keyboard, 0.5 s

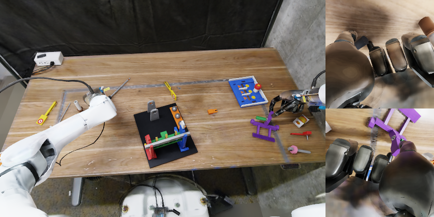R 492 784 496, -45 84 -31, -27 -46 -85, 26, tips -18 -148 238, -17 -183 240, 3 -143 142, 23 -147 143, 40 -148 124. L -292 865 615, 12 98 18, -85 1 52, 26, tips -42 149 231, -43 184 231, -19 151 138, 1 153 133, 18 163 120. Camera 875, 0 83 55, 100 0 0

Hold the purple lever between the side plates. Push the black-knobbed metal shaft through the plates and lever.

R> a2 w1 x26 thumb 1 -3 -1 index 1 4 -1 L> w3 x26 thumb 2 5 -2 index 2 -5 -2
